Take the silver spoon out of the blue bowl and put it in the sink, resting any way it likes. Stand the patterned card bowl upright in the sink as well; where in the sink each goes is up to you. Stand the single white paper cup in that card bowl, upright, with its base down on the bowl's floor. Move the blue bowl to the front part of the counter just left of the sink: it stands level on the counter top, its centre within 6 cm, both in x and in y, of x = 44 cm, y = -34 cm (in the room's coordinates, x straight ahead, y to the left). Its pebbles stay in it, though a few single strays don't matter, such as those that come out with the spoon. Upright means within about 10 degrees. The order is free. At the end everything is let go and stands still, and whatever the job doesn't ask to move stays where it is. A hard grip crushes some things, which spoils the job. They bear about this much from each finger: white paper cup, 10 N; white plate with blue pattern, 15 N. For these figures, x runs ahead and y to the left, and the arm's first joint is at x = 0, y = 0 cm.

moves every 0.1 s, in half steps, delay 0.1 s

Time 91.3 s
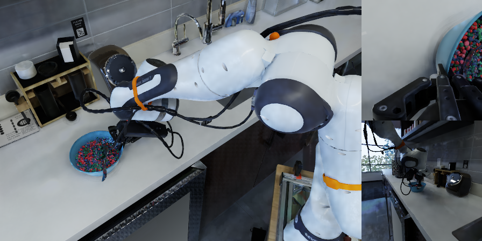C547 R449702406460590485416457468004e553581353

R496414497
R494424497
R494440497
R496458497
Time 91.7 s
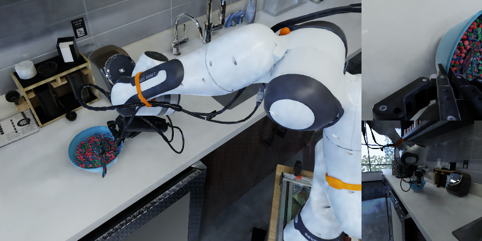C547 R449695406459590486416457467004e556579352

R496468497
R494474497
R494480499
R494488499
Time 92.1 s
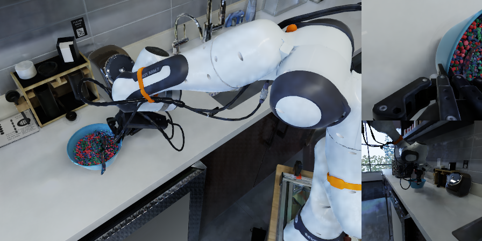C547 R449691405459590485416456469004e558578352

R496494501
R497500504
R497502504
R497502504
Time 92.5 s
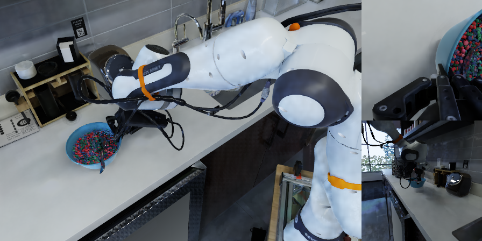C547 R449691405459590485416456469004e559578352

R517502517
R539502533500496500497
R562504548500494500497
R579502555500490500497
R580500549500490500497
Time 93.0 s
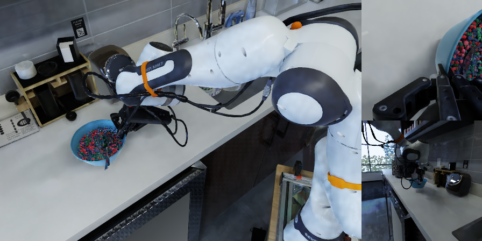C547 R455691411460590485415457468004e560577353

R581496545500490502497
R582496543499488504497
R573496536499488504497
R576496538499488504497
